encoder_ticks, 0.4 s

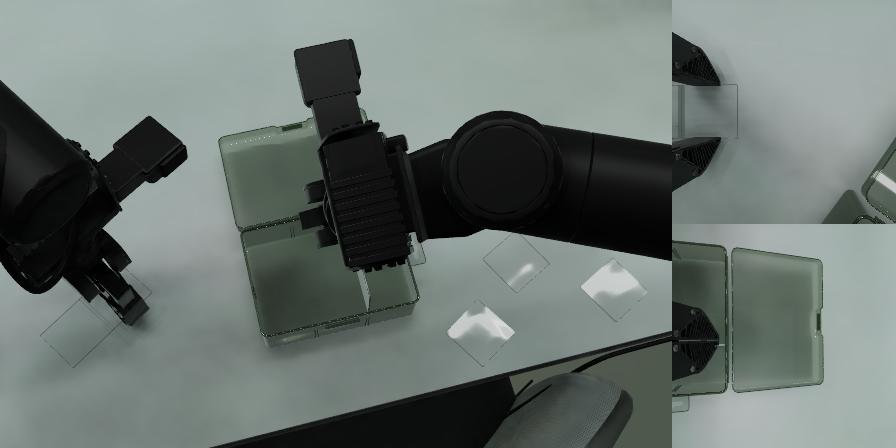R joints -54 -33 75 -99 -123 23 -76, 459 -71 84, 34 -1 -94, -1 -100 0, 1. L joints -82 25 -109 -74 75 64 -8, 462 177 10, 0 0 -100, -82 -57 0, 49. Camera 149 19 845, 37 -9 -93, -24 -97 0
1429,1668,2898,920,651,2313,1182,1,1115,2334,808,1209,2901,2780,1951,49

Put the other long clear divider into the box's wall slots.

1428,1676,2938,948,670,2292,1221,0,1115,2334,808,1210,2901,2780,1952,42
